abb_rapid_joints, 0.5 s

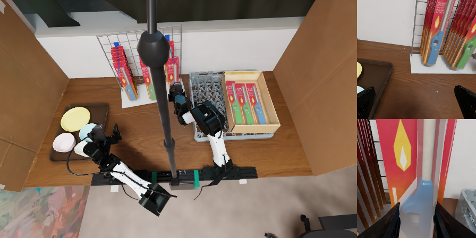R joints 33 122 59 65 23 0, 503 -14 175, 99 16 3, 16 -99 0, 36. L joints 53 20 8 -1 50 2, 223 337 200, 99 6 -13, 7 -99 12, 91. Camera -186 -19 976, 49 -1 -87, -4 -100 -1
T_ROB_R: MoveAbsJ [33.4,121.9,58.6,64.9,23.0,-0.3], vmax, fine, tool0;
T_ROB_R: g_MoveTo 35.9;
T_ROB_L: MoveAbsJ [52.9,19.6,8.0,-1.2,50.4,1.8], vmax, fine, tool0;
T_ROB_L: g_MoveTo 91.0;

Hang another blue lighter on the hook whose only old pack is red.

T_ROB_R: MoveAbsJ [29.4,132.6,79.0,55.2,18.3,0.9], vmax, fine, tool0;
T_ROB_R: g_MoveTo 0.0;
